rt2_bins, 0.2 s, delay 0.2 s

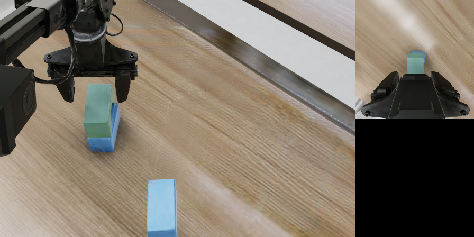R 300 194 85, 0 2 -100, 71 -71 -1, 51. Camera 42 -189 596, 45 43 -78, 69 -72 0

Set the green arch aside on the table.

0 128 129 129 129 127 129 0
